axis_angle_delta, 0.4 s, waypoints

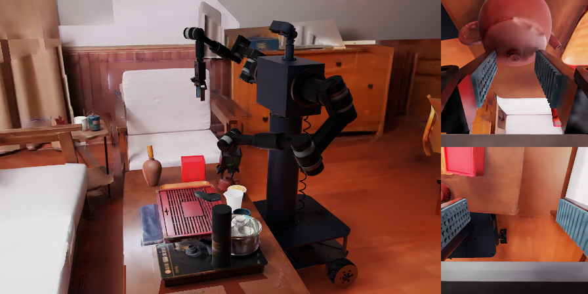R 287 -438 389, 1 4 -100, -6 -100 -4, 84. L 268 -84 78, -11 -57 -82, 98 -18 0, 40. Camera 945 1679 919, -32 -88 -34, -94 34 0

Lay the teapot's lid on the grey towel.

right position: 0.0 0.0 0.0; rotation: -0.37 -0.28 0.89 0.1
left position: -0.1 0.0 -0.1; rotation: 0.29 0.90 -0.33 0.1; gripper: 3.9
